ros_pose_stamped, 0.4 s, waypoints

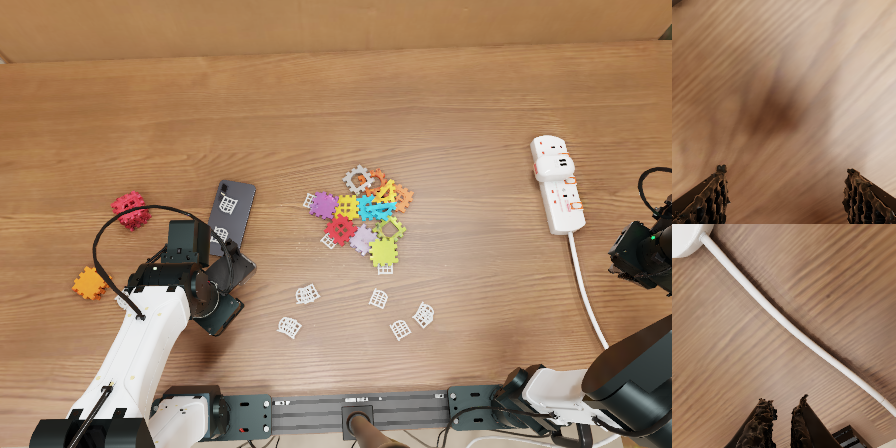R 202 -427 144, -1 1 -100, -67 -75 0, 6. L 187 245 57, 5 -1 -100, -65 -76 -3, 53. Camera 33 32 908, 33 0 -94, -4 -100 -1
right_pose: {position: {x: 0.2023, y: -0.4270, z: 0.1440}, orientation: {x: -0.934, y: 0.356, z: 0.007, w: 0.001}}
right_gripper: {position: 0.0059}
left_pose: {position: {x: 0.1865, y: 0.2448, z: 0.0574}, orientation: {x: -0.937, y: 0.348, z: -0.028, w: 0.004}}
left_gripper: {position: 0.0532}

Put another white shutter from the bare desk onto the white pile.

right_pose: {position: {x: 0.2022, y: -0.4269, z: 0.1439}, orientation: {x: -0.934, y: 0.357, z: 0.007, w: 0.001}}
right_gripper: {position: 0.0049}
left_pose: {position: {x: 0.1586, y: 0.1198, z: 0.0440}, orientation: {x: -0.955, y: 0.292, z: -0.043, w: -0.018}}
left_gripper: {position: 0.0534}
